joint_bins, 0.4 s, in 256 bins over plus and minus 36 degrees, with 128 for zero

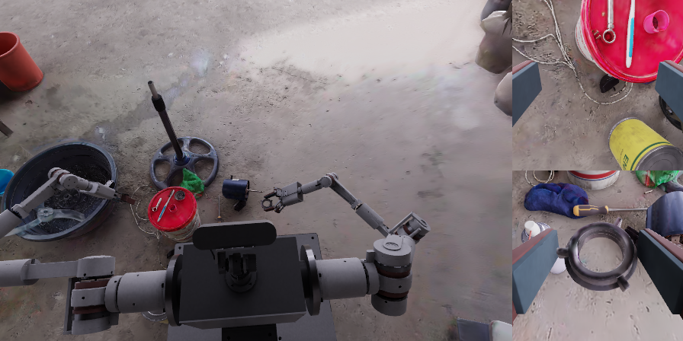R joints 135 -55 -142 -87 92 63 -55, 430 -96 264, 5 75 -66, 100 -8 0, 58. L joints -105 -7 118 -122 -90 67 -14, 421 498 396, 11 -32 -94, -31 -91 28, 77. Camera -132 -42 1502, 51 -1 -86, -6 -100 -2

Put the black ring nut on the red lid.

131 116 125 134 120 128 138 118 128 128 128 128 128 128 128 254
